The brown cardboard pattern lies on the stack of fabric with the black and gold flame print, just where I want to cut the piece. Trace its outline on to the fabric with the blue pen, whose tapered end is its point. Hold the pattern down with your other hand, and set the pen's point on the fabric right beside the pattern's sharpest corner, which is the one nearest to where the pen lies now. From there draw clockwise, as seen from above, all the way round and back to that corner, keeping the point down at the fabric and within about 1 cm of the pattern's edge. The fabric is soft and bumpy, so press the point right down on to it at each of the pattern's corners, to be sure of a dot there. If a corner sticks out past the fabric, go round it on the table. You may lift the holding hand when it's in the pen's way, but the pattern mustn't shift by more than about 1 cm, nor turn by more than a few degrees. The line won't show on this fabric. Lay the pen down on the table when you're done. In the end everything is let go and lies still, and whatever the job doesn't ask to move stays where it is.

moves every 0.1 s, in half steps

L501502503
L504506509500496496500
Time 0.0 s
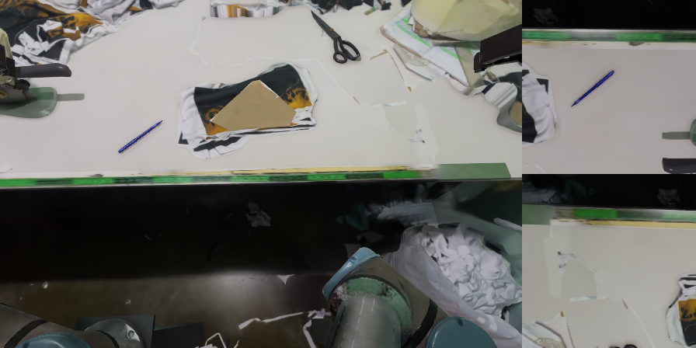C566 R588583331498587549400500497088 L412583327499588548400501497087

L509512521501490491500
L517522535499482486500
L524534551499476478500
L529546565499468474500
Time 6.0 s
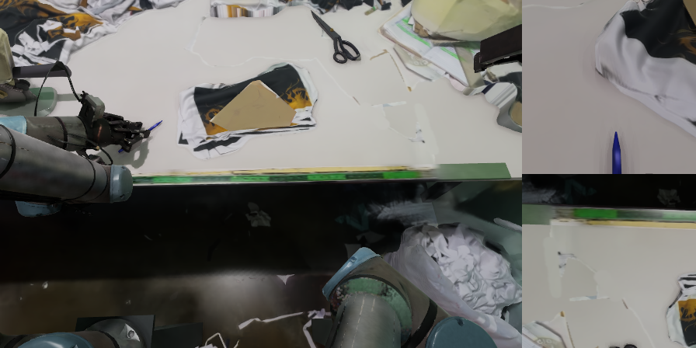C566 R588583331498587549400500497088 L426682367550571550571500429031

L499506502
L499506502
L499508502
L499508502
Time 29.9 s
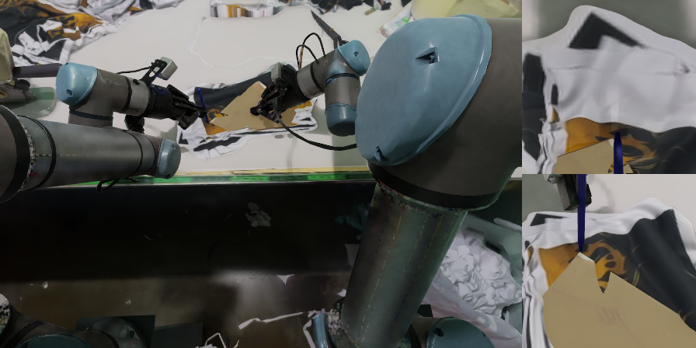C566 R500680381430571507504493600000 L468670374561572533453500588007

L518490524
L523490532
L528492535
L530494536
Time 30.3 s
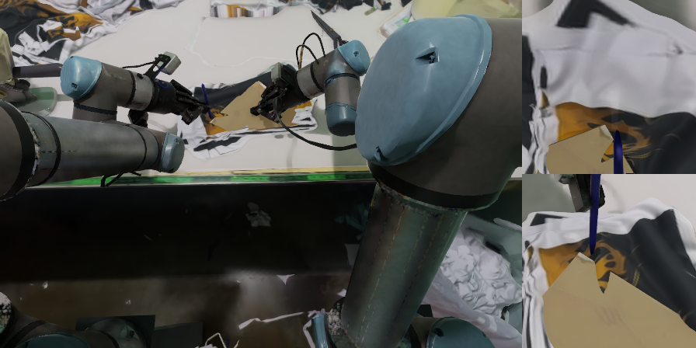C566 R500680381430571507504493600000 L470669377561572533453499588007

L530492536
L530490536
L530488536
L530486536
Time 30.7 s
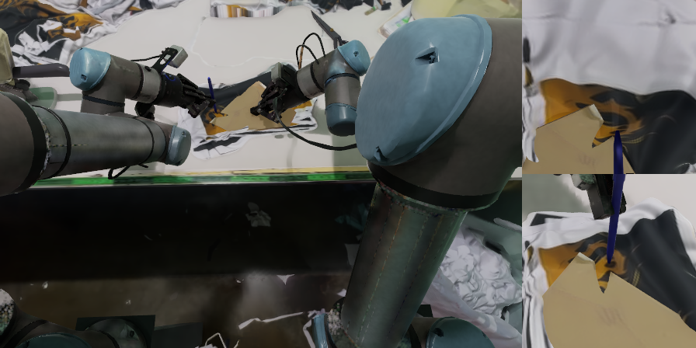C566 R500680381430571507504493600000 L474668381561572533453499588007

L530486536
L530488536
L530492536
L530494536
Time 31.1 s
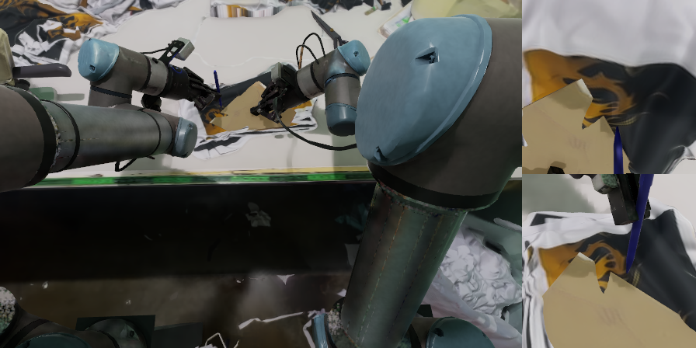C566 R500680381430571507504493600000 L477667385561572533453499588007

L532496537
L532498537
L532498537
L532498537
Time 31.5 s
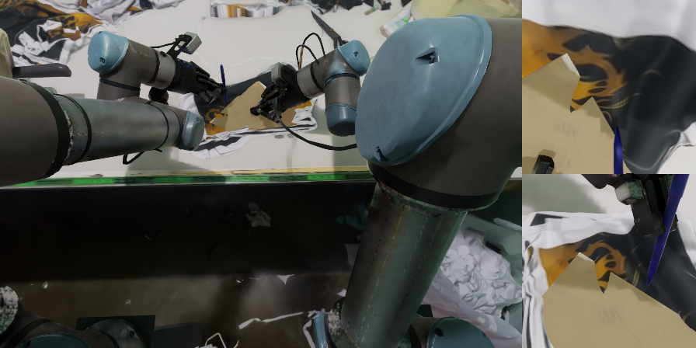C566 R500680381430571507504493600000 L481667390561572533453499588007

L532498537
L532498537
L532500537
L532500537
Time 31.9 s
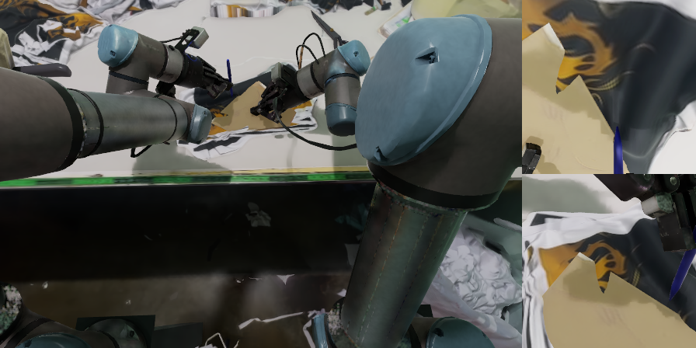C566 R500680381430571507504493600000 L485667394561572533453499588007

L532500537
L530498536
L530498536
L531500534
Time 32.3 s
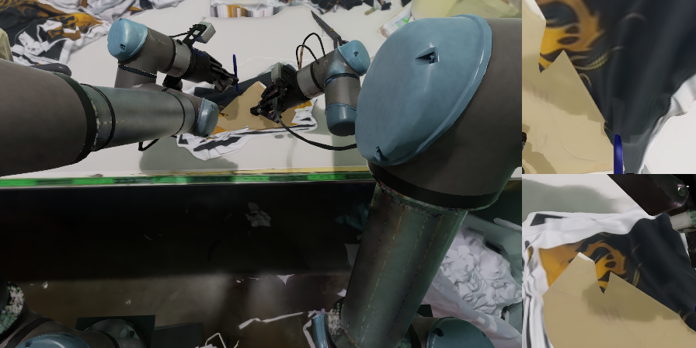C566 R500680381430571507504493600000 L488667398561572533453499588007

L529500533
L524500527
L523502525
L521504524
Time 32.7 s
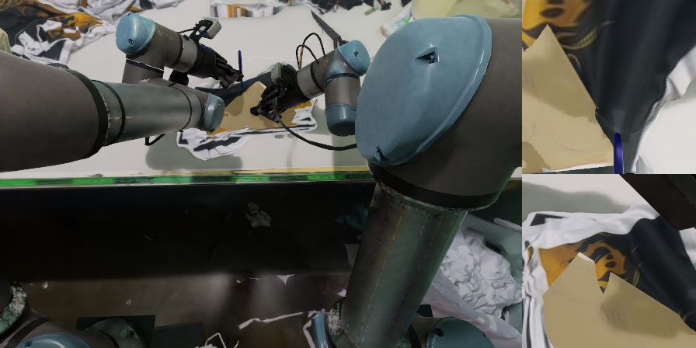C566 R500680381430571507504493600000 L491667402561572533453499588007

L519506523
L515504518
L515504518
L514502515
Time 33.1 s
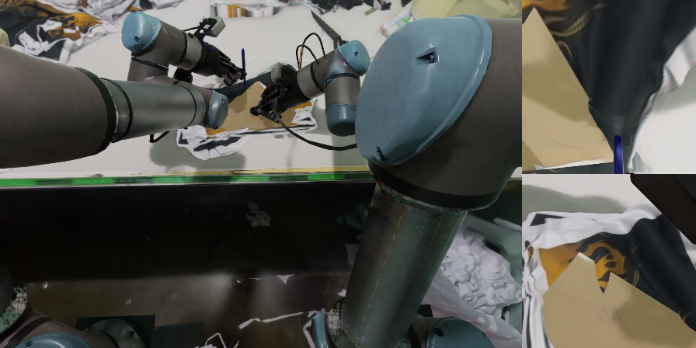C566 R500680381430571507504493600000 L493668404561572533453499588007

L514500515
L514500515
L513500514
L511500513
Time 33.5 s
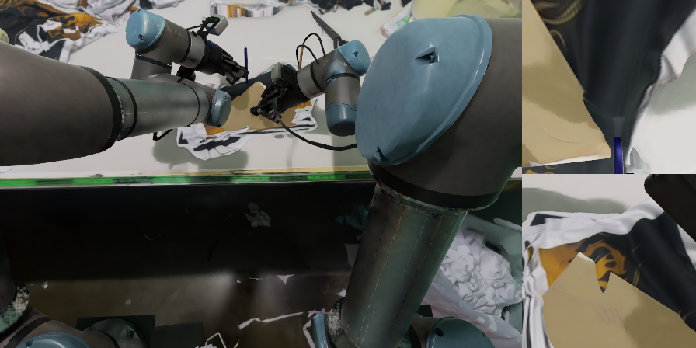C566 R500680381430571507504493600000 L495668406561572533453499588007

L512500511
L510498510
L511498509
L509498508
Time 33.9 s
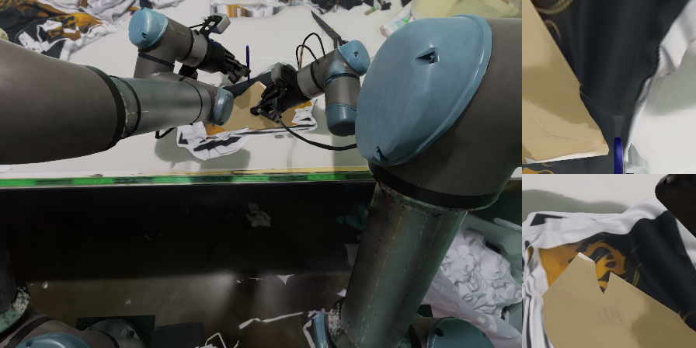C566 R500680381430571507504493600000 L496668407561572533453499588007

L509498508
L508498507
L508498507
L508500507
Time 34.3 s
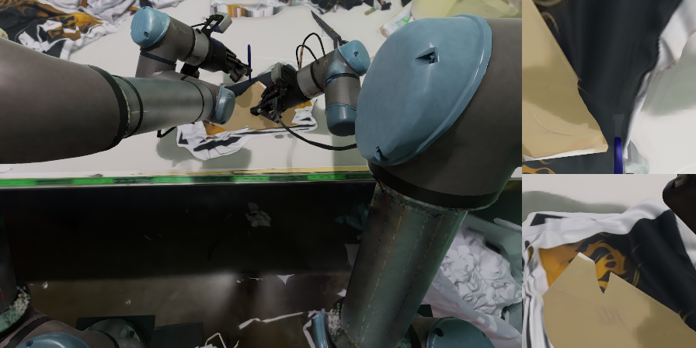C566 R500680381430571507504493600000 L497668408561572533453499588007

L509500505
L509500505
L509498505
L509498505
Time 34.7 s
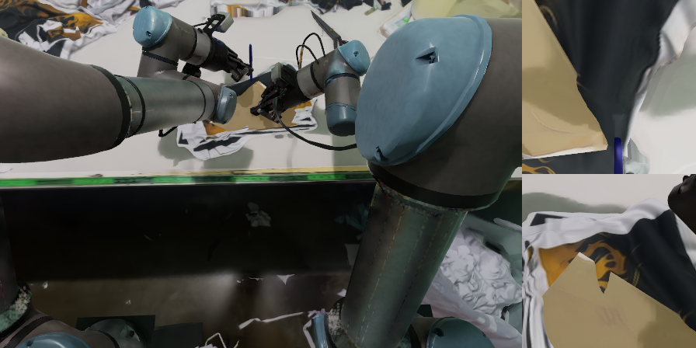C566 R500680381430571507504493600000 L498668408561572533453499588007

L507498504
L508498502
L508498502
L506498501
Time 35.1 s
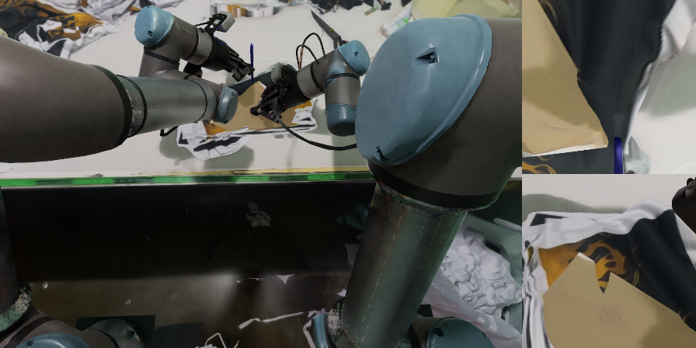C566 R500680381430571507504493600000 L499668408561572533453499588007

L505498503
L503498502
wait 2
L502500501
L502504501
L502504501
L500506500
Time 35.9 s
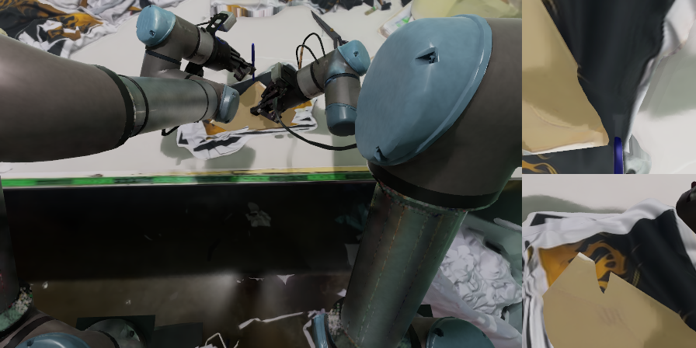C566 R500680381430571507504493600000 L499668409561572533453500588007

L499506502
L499506502
L499506502
L500506500
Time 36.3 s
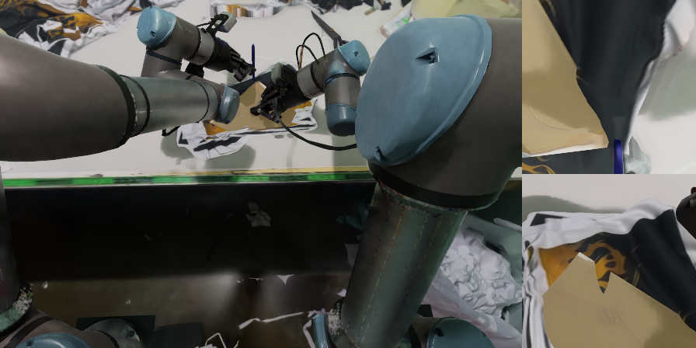C566 R500680381430571507504493600000 L499669409561572533453500588007

L498506499
L500500500
hold
L500498500
L500496500
L499494497
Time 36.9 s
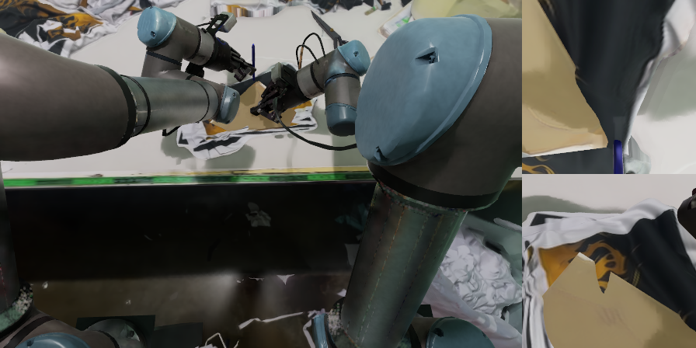C566 R500680381430571507504493600000 L499669409561572533453499588007

L499492497
L499492497
L498494499
L498494499
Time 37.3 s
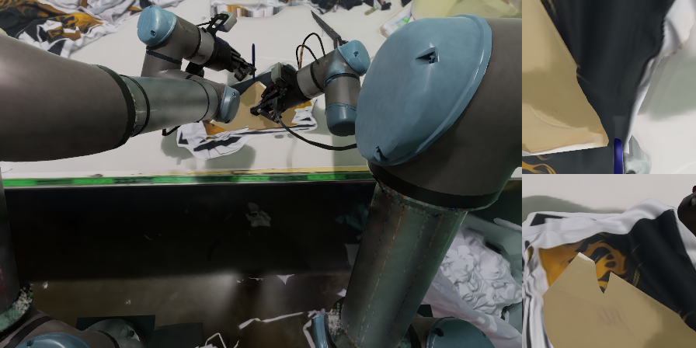C566 R500680381430571507504493600000 L500669409561572533453500588007

L498496499
L498496499
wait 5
L502500501
L502500504
L504500505
L504500505
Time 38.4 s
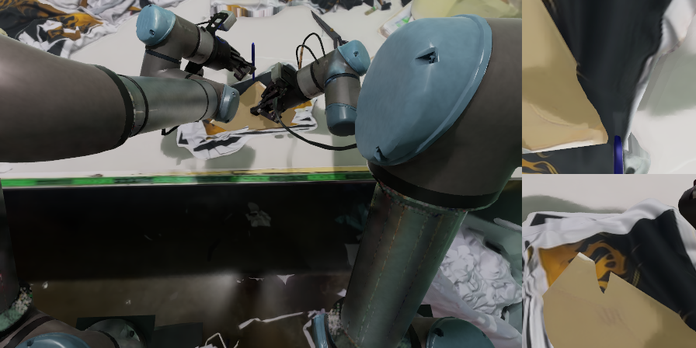C566 R500680381430571507504493600000 L499668409561572533453499588007

L507502504
L507504504
L508506502
L510504503
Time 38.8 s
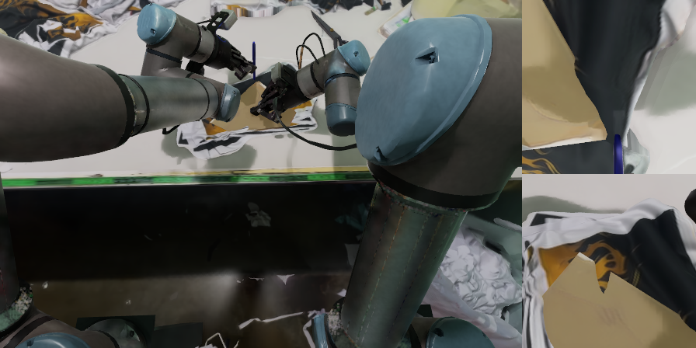C566 R500680381430571507504493600000 L500667409561572533453499588007

L510504503
L508504502
L508504502
L508506502
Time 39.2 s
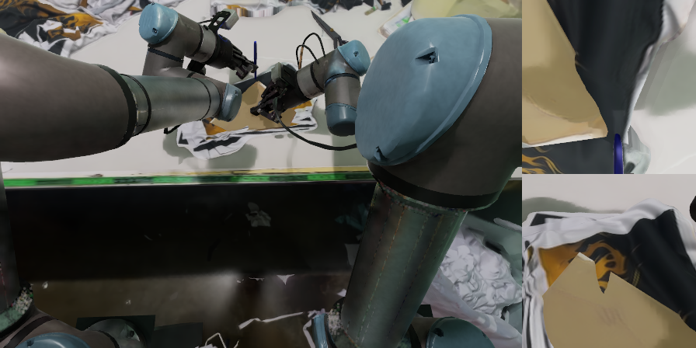C566 R500680381430571507504493600000 L501667410561572533453499588007

L508506502
L508506502
L510504503
L508504502
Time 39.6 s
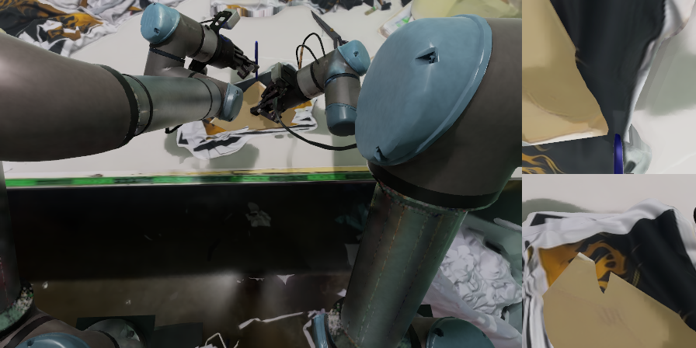C566 R500680381430571507504493600000 L502667410561572533453499588007

L508504502
L508504502
L509506501
L511506501
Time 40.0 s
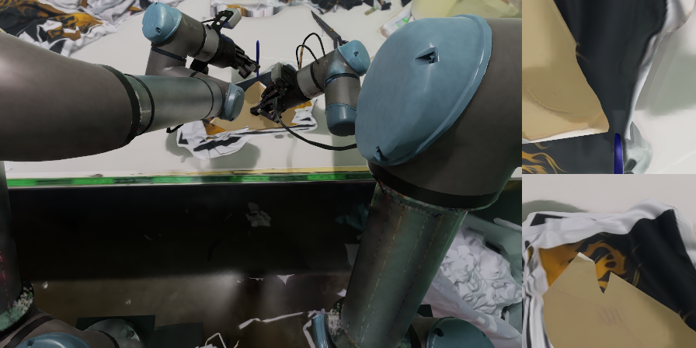C566 R500680381430571507504493600000 L502667410561572533453499588007

L511506501
L508504502
L506506501
L503508502
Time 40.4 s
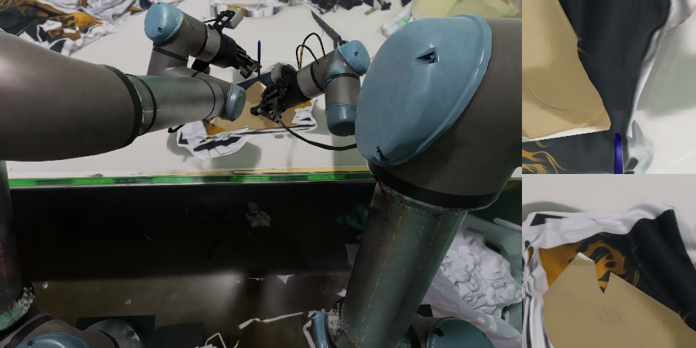C566 R500680381430571507504493600000 L503668410561572533453499588007

L503510502
L502512501
L502512501
L502512501
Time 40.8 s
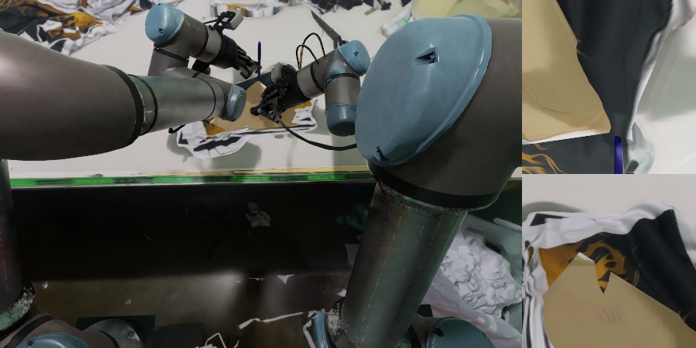C566 R500680381430571507504493600000 L503668410561572533453499588007

L502510501
L502510501
L502508501
L503508499
L503506499
L500500500
hold
L500498500
hold
